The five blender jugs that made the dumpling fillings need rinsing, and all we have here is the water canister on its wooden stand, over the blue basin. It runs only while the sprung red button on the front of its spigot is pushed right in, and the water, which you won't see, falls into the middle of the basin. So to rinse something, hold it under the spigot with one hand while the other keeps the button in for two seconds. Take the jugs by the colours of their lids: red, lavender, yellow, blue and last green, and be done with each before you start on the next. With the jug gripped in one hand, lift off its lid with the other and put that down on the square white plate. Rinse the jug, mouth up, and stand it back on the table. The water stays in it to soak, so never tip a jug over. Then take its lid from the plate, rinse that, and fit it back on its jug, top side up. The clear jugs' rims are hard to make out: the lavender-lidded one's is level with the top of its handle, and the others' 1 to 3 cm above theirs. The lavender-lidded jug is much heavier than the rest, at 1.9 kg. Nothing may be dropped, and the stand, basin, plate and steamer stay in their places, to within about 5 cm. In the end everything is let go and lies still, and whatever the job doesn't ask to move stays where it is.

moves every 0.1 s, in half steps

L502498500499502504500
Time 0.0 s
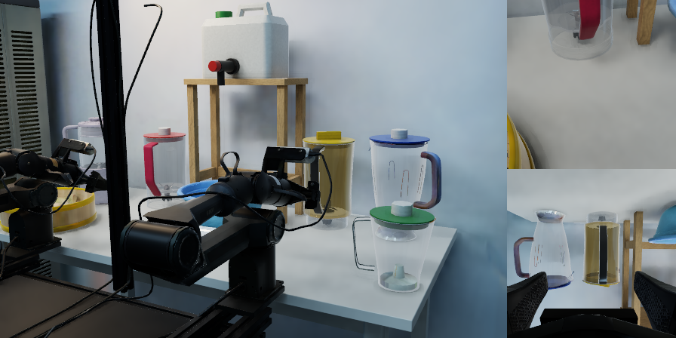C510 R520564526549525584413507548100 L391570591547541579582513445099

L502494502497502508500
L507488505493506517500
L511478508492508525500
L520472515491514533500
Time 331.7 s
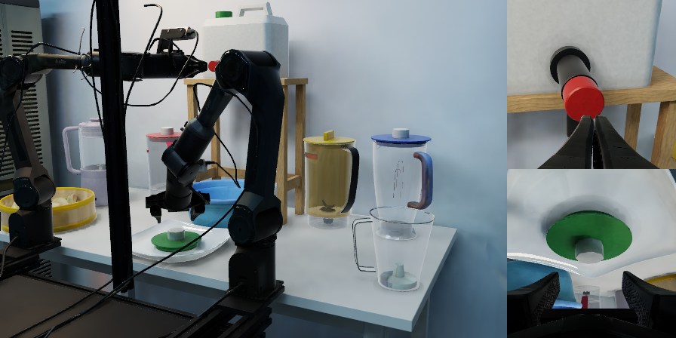C510 R449584549485569570403505475072 L468494591565503576576505435000

hold
hold
hold
R499508504
R499514506
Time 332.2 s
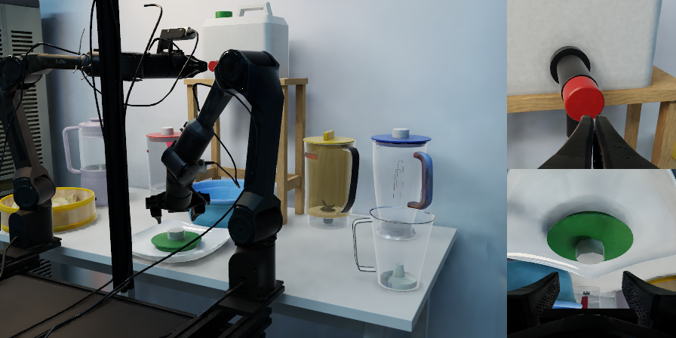C510 R449585549486570570403506475072 L468494591565503576576505435000

R496528512
R493536517
R495544521
R497544522502500502500
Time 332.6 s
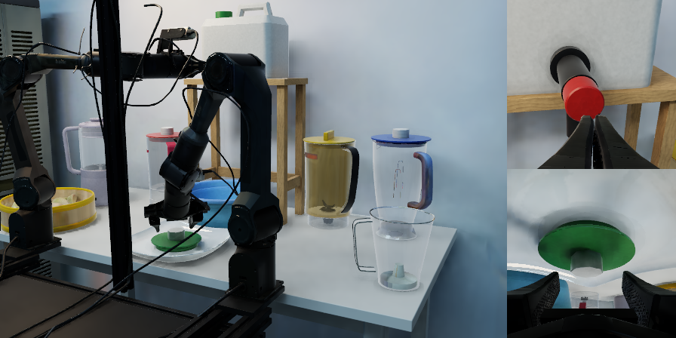C510 R448590551485570570404506474072 L468494591565503576576505435000

R499534520
R501524516
R505512509502502502492
R505506505502502502492
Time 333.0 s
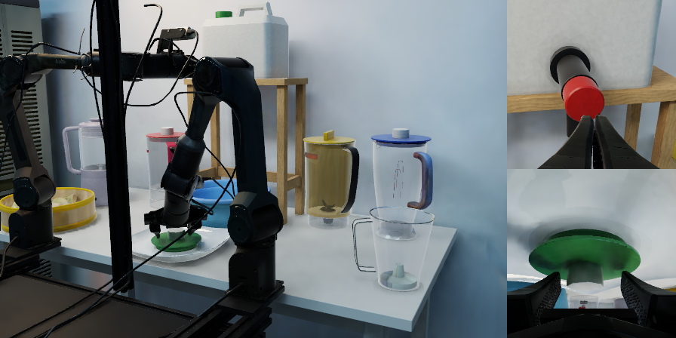C510 R447595553484569571404505474067 L468494591565503576576505435000

R506502503500502500495
R508502501
R508502501
R506502501
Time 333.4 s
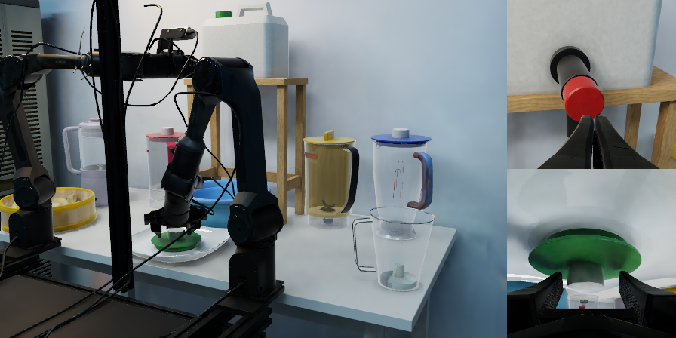C510 R447595554485569571404505474065 L468494591565503576576505435000

R506502501500502500490
R504502501500500500490
R504502499500500500494
hold
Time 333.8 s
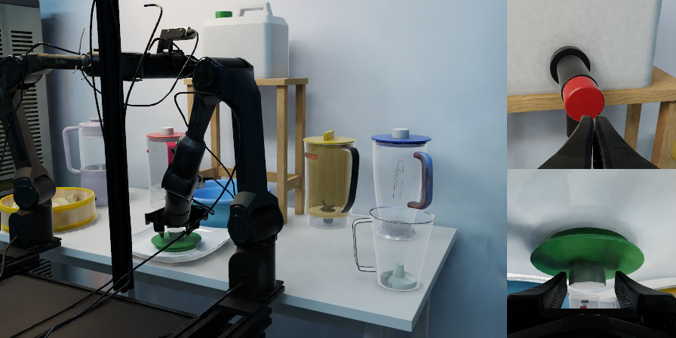C510 R447595554485569571403505474055 L468494591565503576576505435000

hold
hold
R500500500500500500460
R500498500500500500460
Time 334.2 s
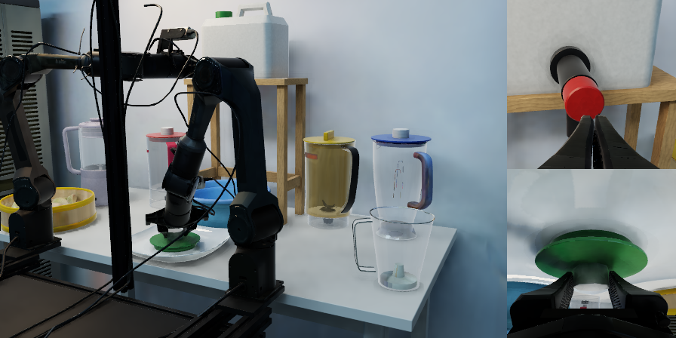C510 R447595554485569571404505474040 L468494591565503576576505435000

R500500500500500500460
R500500500500500500460
R500500500500500502460
hold
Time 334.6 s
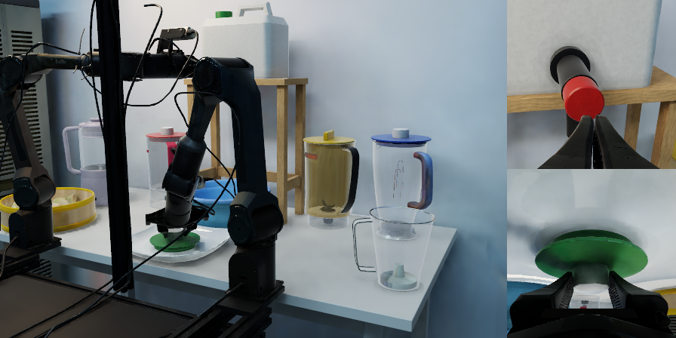C510 R447595554485569571404505474041 L468494591565503576576505435000

hold
R500490500
R500480500
R500470500
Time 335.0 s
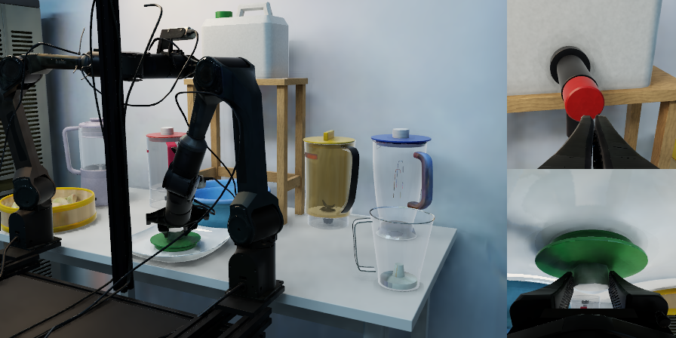C510 R448595553485569571403506474041 L468494591565503576576505435000

R498460500
R493454503502496500490
R489452506502492502490
R486456512504480503490
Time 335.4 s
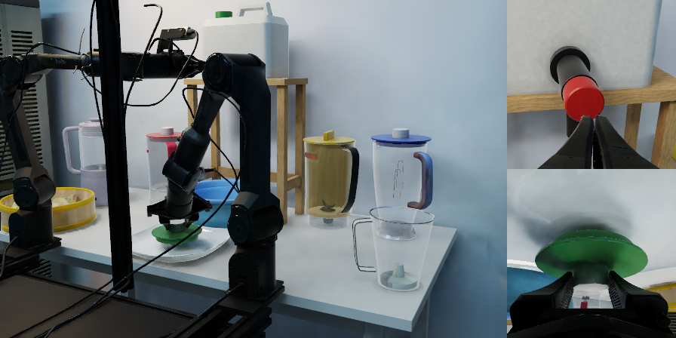C510 R449590553485570570404506473041 L468494591565503576576505435000

R481456515504468503490
R480448521504458501490
R478438525504448499490
R483422532504452499490
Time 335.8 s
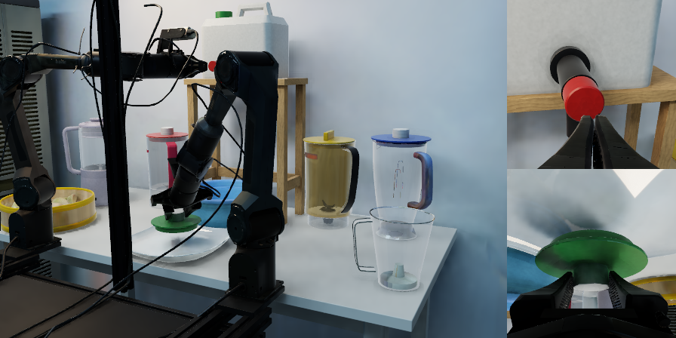C510 R448583556471570566411505455041 L468494591565503576576505435000

R490412535504458501490
R495414532504466501490
R508422542504482499490
R520432552504496499490
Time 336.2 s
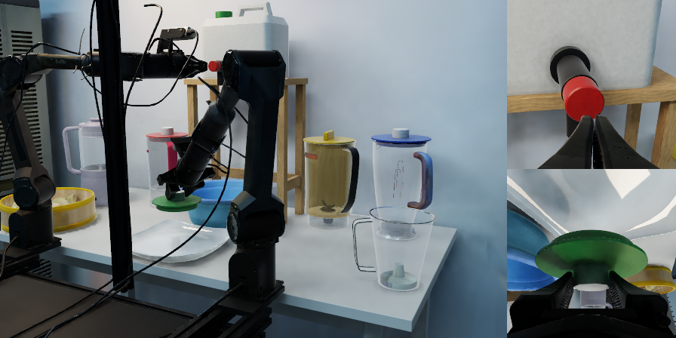C510 R448572563461569561419506441041 L468494591565503576576505435000

R529436561504508501490
R521450546502506500490
R526464551500514500490
R533474558498520500490
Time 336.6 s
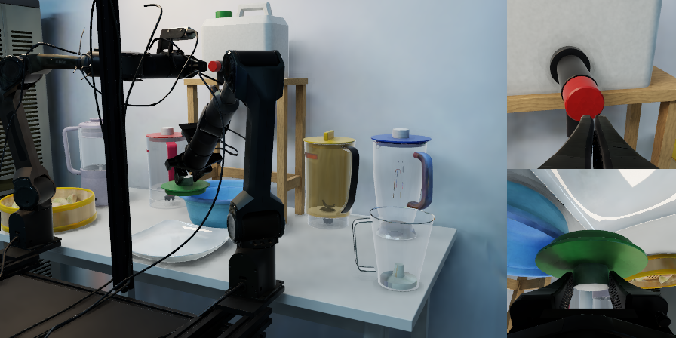C510 R453566572465569564416507447041 L468494591565503576576505435000

R544472570500526502490
R534476554500520502490
R536476554502522502490
R539476561500526502490
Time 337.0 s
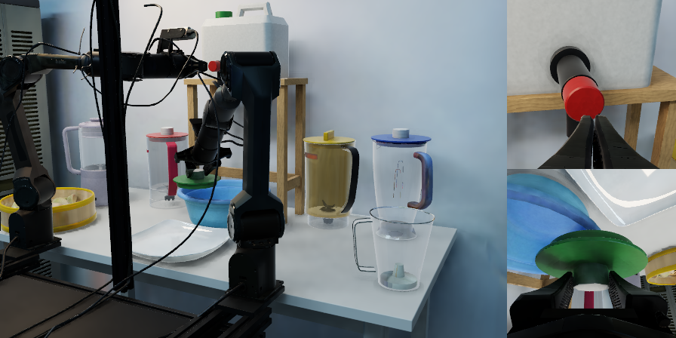C510 R459563581474569567409506458041 L468494591565503576576505435000

R544476566502530502490
R552474569502536502490 L503498505
R551476565502536500490 L505498509
R546478556502532500490 L506500511
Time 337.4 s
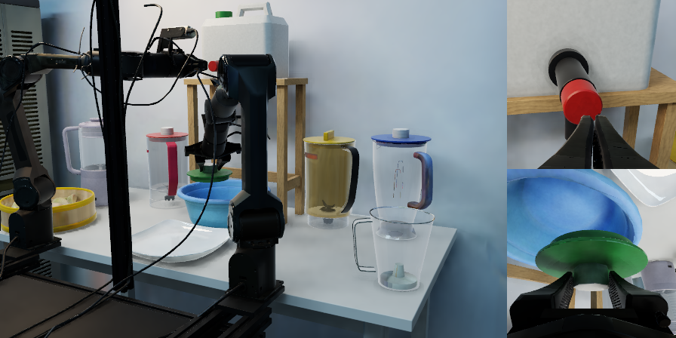C510 R467561592487569571403506477041 L468493591566502575575504434000

R539480549502528500490 L511502520
R534482540502524500490 L516504525
R529484535502522500490 L518504527
R519484523502514500490 L515506519
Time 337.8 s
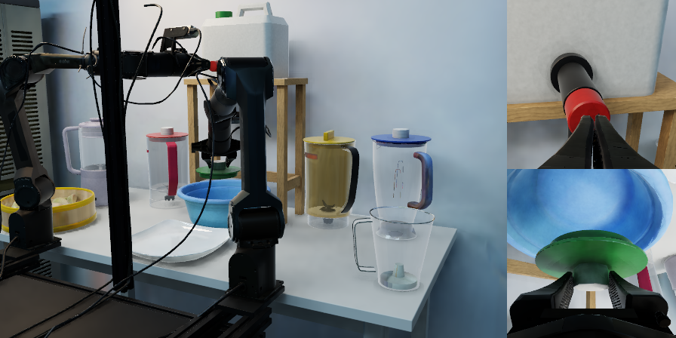C510 R473561598497570572401506490041 L469493594566502575575504434000

R514486516502510500490 L514506516
R510486512504506501490 L513506518
R508486511504506501490 L513504520
R508484513504506501490 L513504520
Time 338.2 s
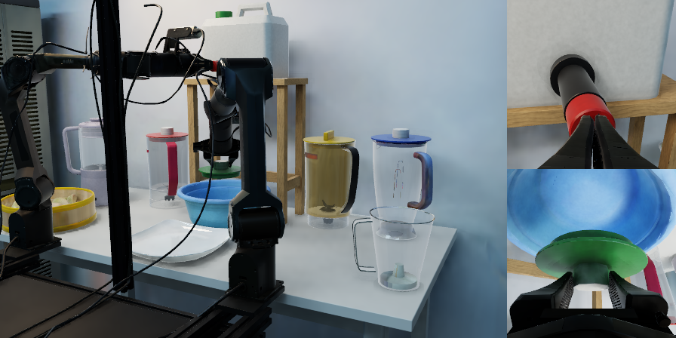C510 R474561599499570572400506494041 L471493597566502575575504434000

R506484513 L512504516
R505484509 L512504516
R503486507 L513504518
R503486507 L512506516
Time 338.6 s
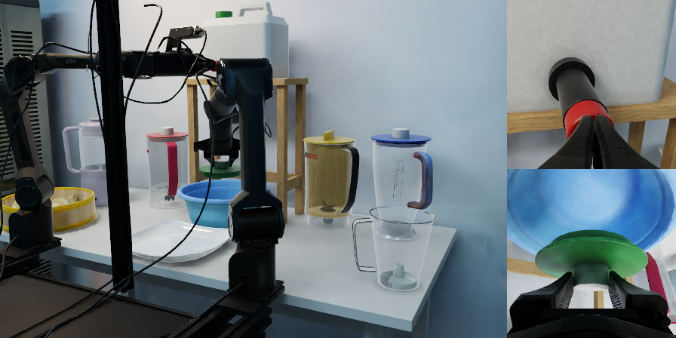C510 R474561600500569572400505495041 L472493598566502575575504434000

R503486507 L508506513
R503486505 L504506511
R501488504 L505506509
R502492502 L505506509
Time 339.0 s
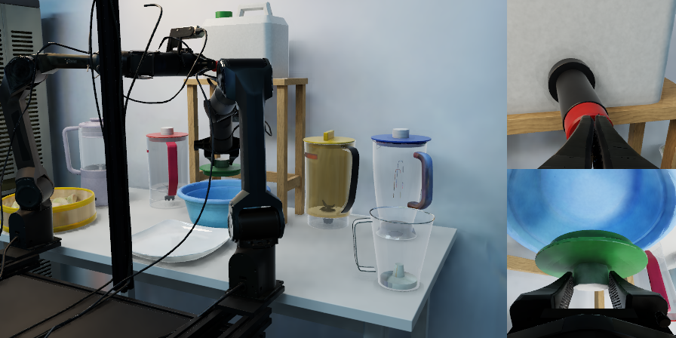C510 R475560601500569573400506495041 L473493598566502575575504434000

R500494500 L505506509
L505506509
L503506507
L503506507
L503506507
L503506507
L503506507
L503506507
L503506507
L503506507
L503506507
L503506507
L503506507
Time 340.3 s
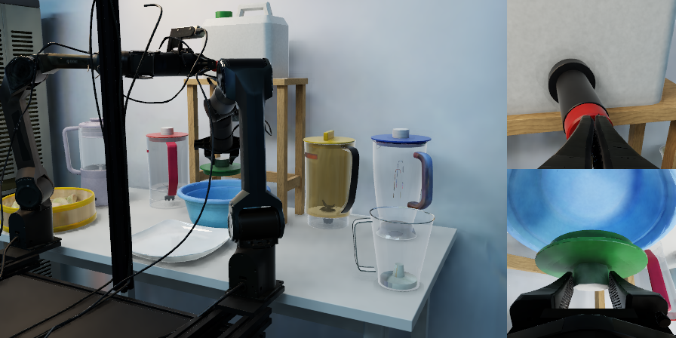C510 R475559601500569573400506495041 L473493599566502575575504434000

L503506507
L503506507
L503506507
L503506507
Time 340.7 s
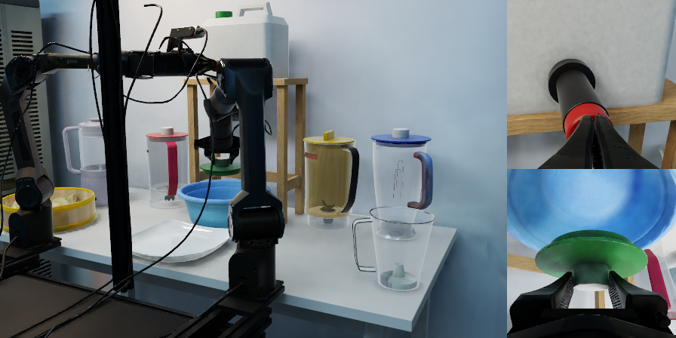C510 R475559601500568573400506495041 L473493599566502575575504434000

L503506507
L503506507
L503506507
L503506507
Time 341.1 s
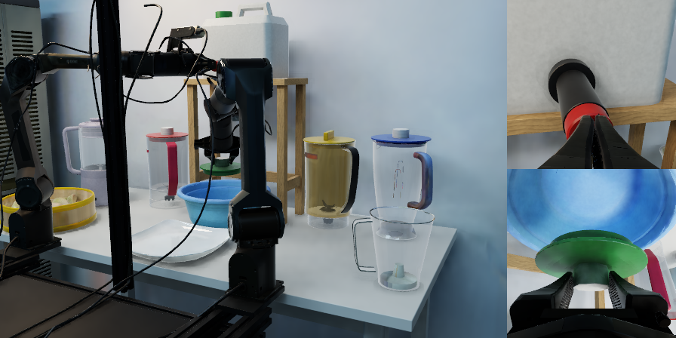C510 R475559601500568573400506495041 L473493599566502575575504434000

L503506507
L503506507
L503506507
L503506507
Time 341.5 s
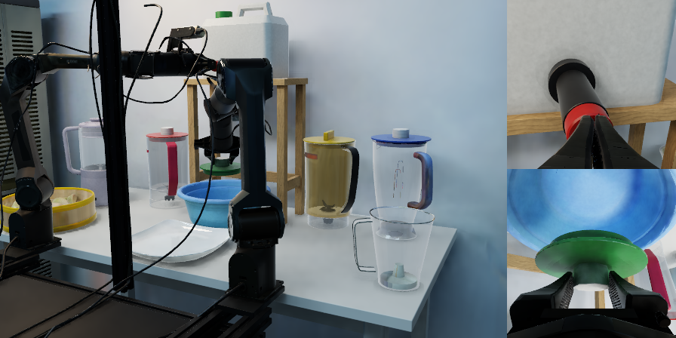C510 R475559601500568573400506495041 L473493599566502575575504434000

L503506507
L503506507
L503506507
L503506507
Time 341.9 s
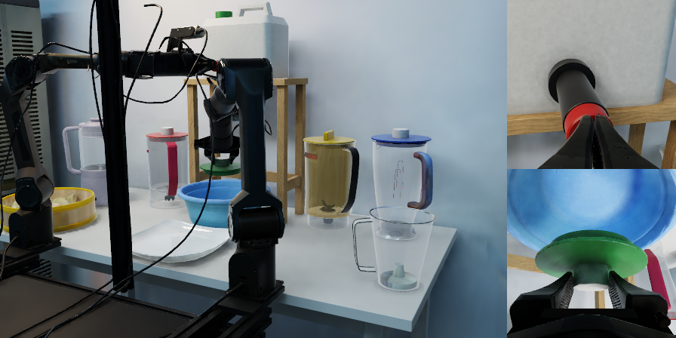C510 R475559601500568573400506495041 L473493599566502575575504434000

L503506507
L503506507
L503506507
L498506498
L493506491
L484508473
L472508457
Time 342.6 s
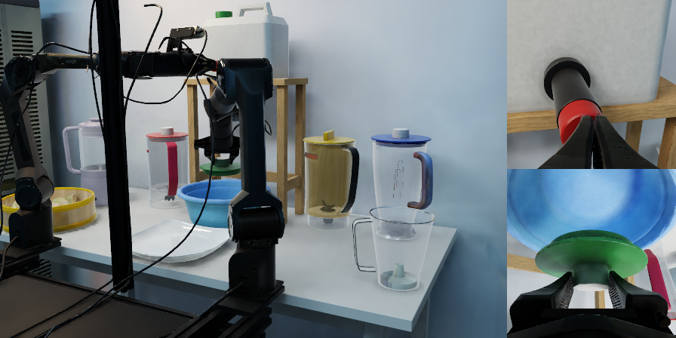C510 R475559601500569573400506495041 L473493596567502574574504433000

R511500494498504500490 L461508441500498500514
R520500487496506501490 L449506435500498500512
R543500470491512503490 L449502439498496500532
R563500457487518504490 L452500448498496498524
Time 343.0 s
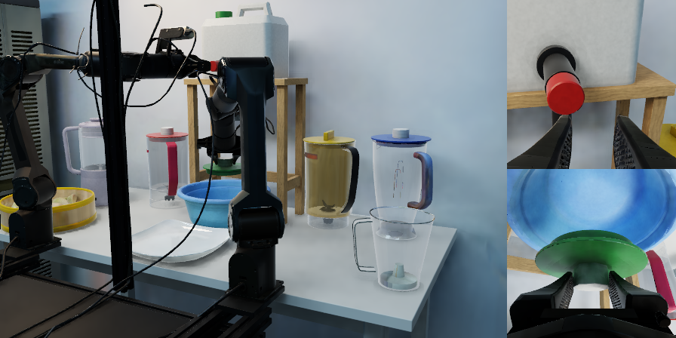C510 R478559598503570571400505499041 L468493586567502574574505433028

R555500460487516504490 L461502466498496500512
R557502456487516504490 L469504479498496502526
R560502453487518506490 L476504486498496502525
R569502446487520508490 L478504486500498502512
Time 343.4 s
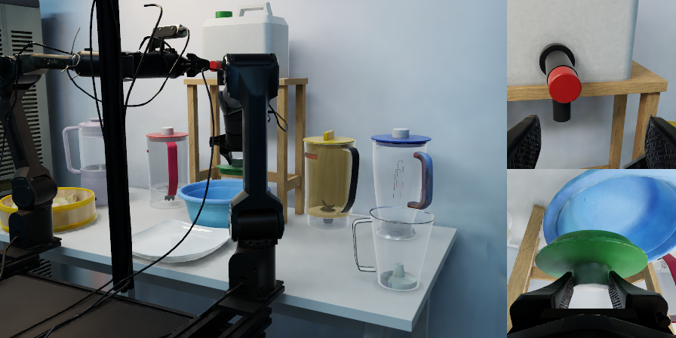C510 R488558591508575566400503509041 L465493581567502574574504433058

R553502458489516506490 L479504491
R551502457489516504490 L481504495
R554502452489516506490 L484504498
R566502444489520506490 L486504500
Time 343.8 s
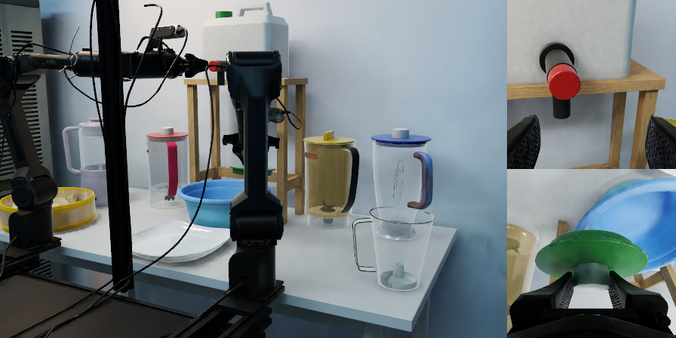C510 R498557583512578561402500519041 L464493580567502574574505433058

R552502455491516505490 L486504500
R550502453491516505490 L486504500
R554502450491516507490 L488502500
R562502441489520506490 L494502501
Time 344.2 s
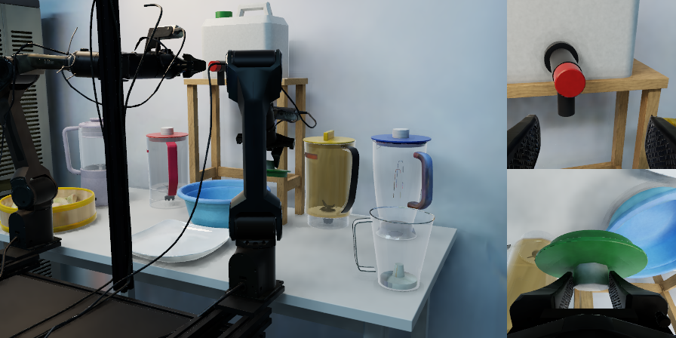C510 R507557575516581556404499529041 L462493580566502575575505434058

R548502453491516507490
R546502453493516505490
R551502447493518505490
R560502439493520505490
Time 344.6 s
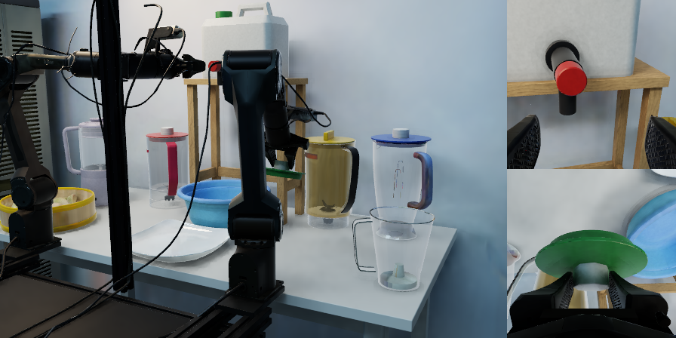C510 R516556567520583551408498540041 L462494580566502575575505434058

R546502453493516505490
R544502450493516505490
R547500447493518505490
R554500438493522503490
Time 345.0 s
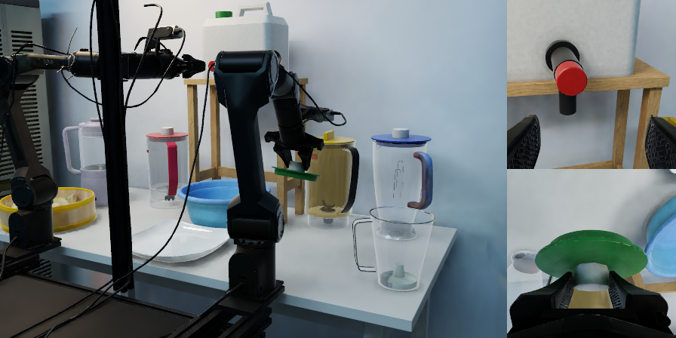C510 R525555558524585547413497550041 L462494580566502575575505434058

R542502450495516503490
R543502448496516501490
R545500444498518502490
R553500435496522501490
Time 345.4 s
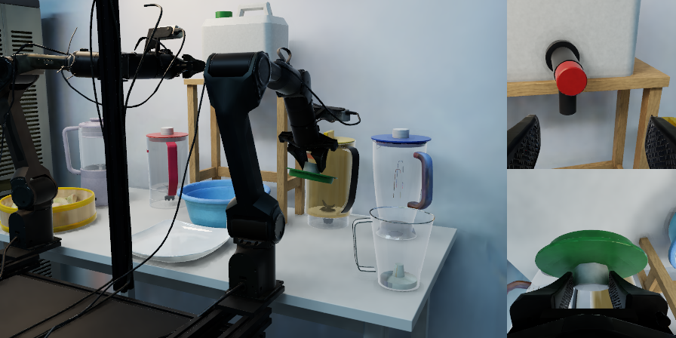C510 R533555549530586542420498560041 L462494580566502575575505434058

R540500450498518502490
R538502449498518502490
R541500444498520500490
R549500435496524499490
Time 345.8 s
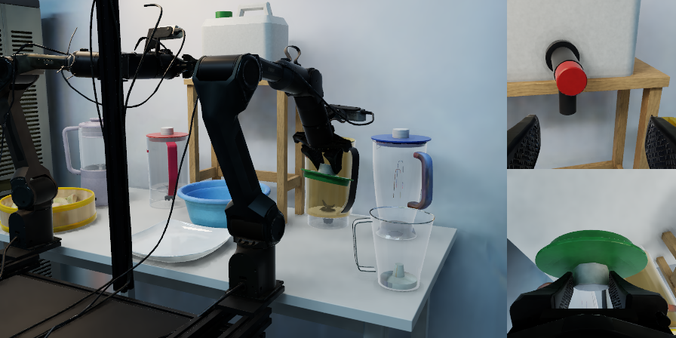C510 R541554540535586538428499569041 L462494580566502575575505434058

R538500449498518500490
R539500445498518498490
R542500440498520498490
R547498432499524496490
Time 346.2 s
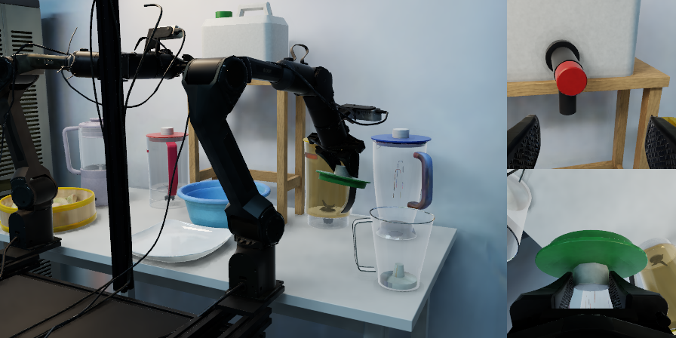C510 R549553530542585532437502578041 L462494580566502575575505434058

R536500449498518498490
R535500447499518496490
R540500441499522496490
R545498432499526494490
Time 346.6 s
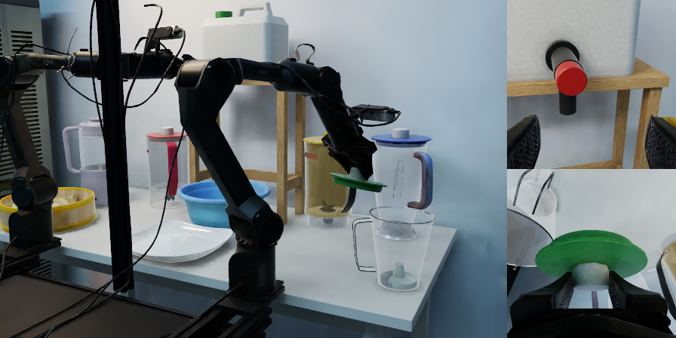C510 R555553520547584525448504586041 L462494580566502575575505434058

R538498449501518494490
R539500447499518492490
R544500440499522492490
R544502436501524492490
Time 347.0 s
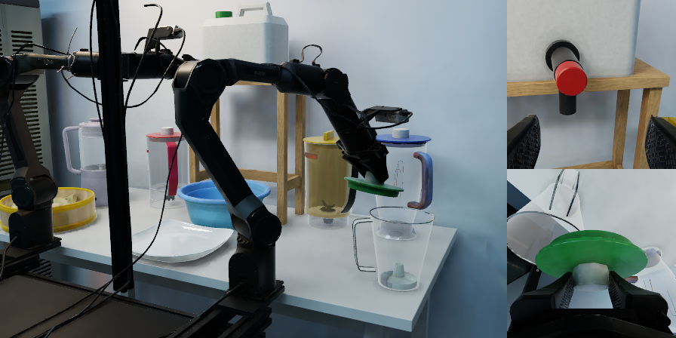C510 R562553510553583517460506592041 L462494580566502575575505434058

R539500447501518492490
R531504458501514494490
R528506466501512496490
R525508470503512496490
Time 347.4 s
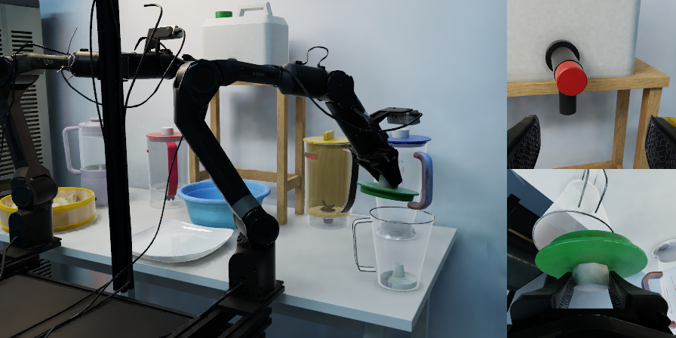C510 R566554502557581512470508595041 L462494580566502575575505434058

R522510475502510498490
R519510481502508498490
R519510485500506500490
R515510492
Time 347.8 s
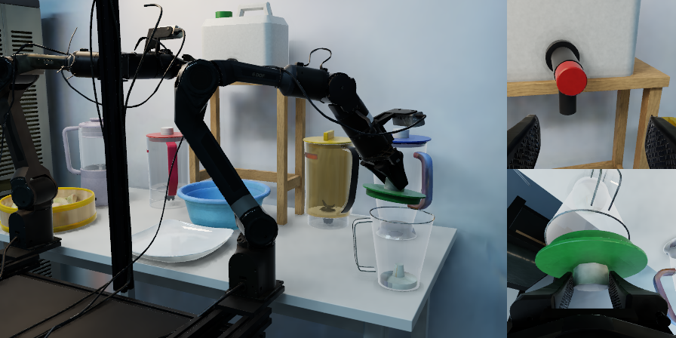C510 R568554498558581509474508596041 L462494580566502575575505434058

R515510492502504500490
R516510490502506500490
R516510486
R516510488502504500490
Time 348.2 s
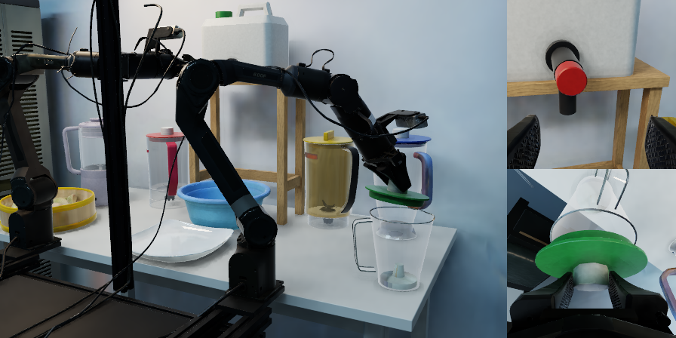C510 R569554496559580507477508597041 L462494580566502575575505434058

R513510494
R510508500
R510508502
R510508504
R510508504
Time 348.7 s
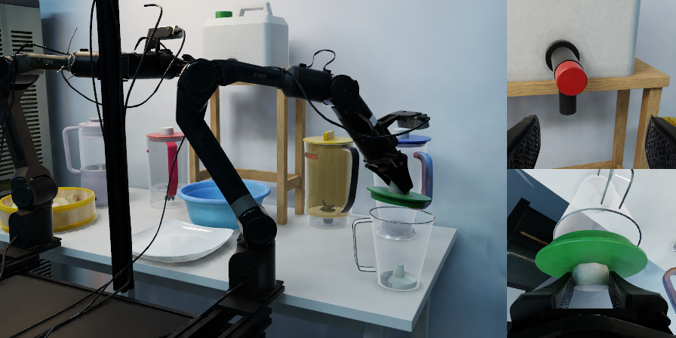C510 R570555495559580507478508597041 L462494580566502575575505434058

R508508503
R506506501
R504504501
hold
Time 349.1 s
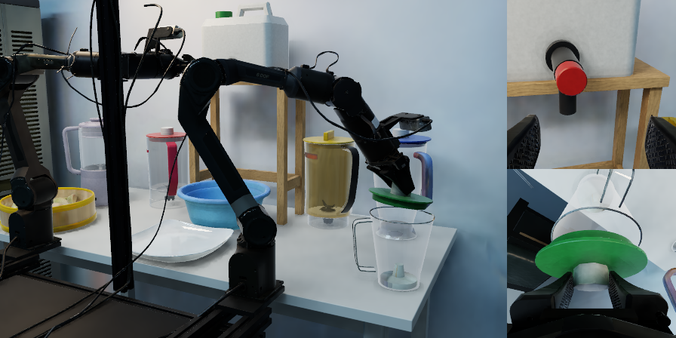C510 R571556495559581508478507597041 L462494580566502575575505434058

hold
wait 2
R500510502502504500490
R499520504504506503490
R499526504504506503490
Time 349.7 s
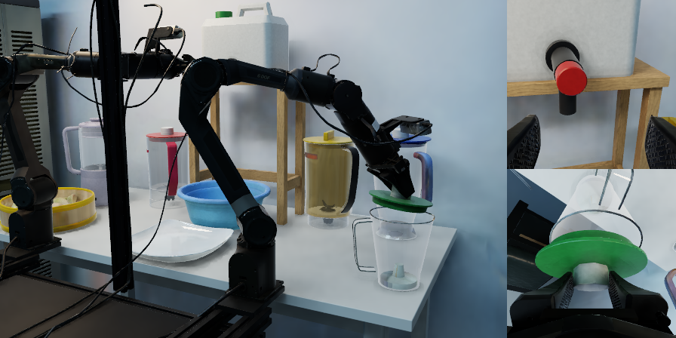C510 R571558496558581508480506598041 L462494580566502575575505434058

R500528502
R506528503
R510528504
R508520503
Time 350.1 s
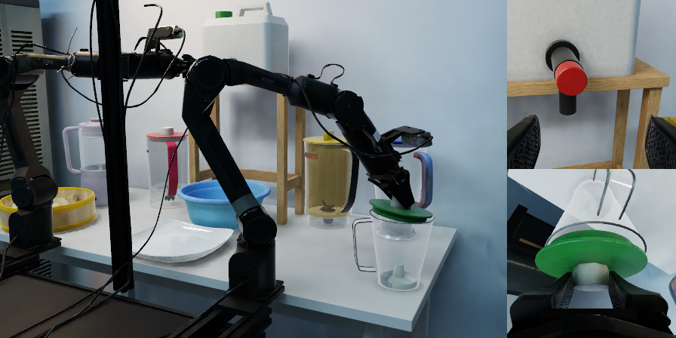C510 R571563496558581507481505598041 L462494580566502575575505434058

R508508503
R510502504
R512500504
R514498504
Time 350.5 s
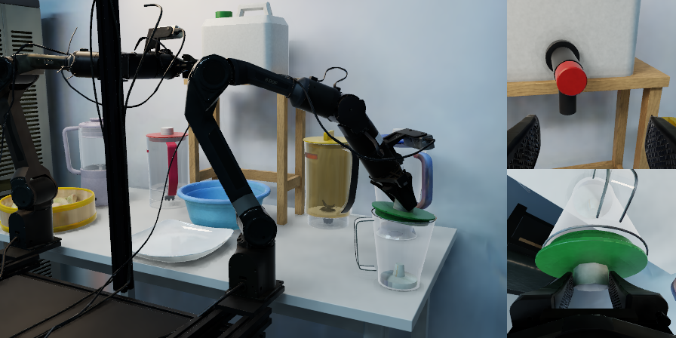C510 R573563496558581507481505598041 L462494580566502575575505434058

R508500503499500492490
R502502502500500486490
R498506502503500480490
R494506501503498478490
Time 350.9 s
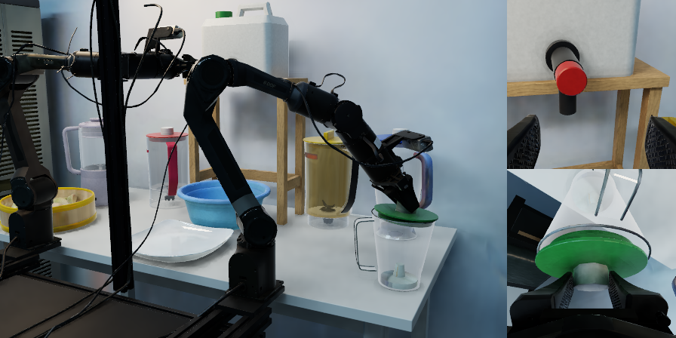C510 R574564496564576508482505598041 L462494580566502575575505434058

R492506501503498478490
R492506501503498478490
R490504500502498484490
R490504500501500492490
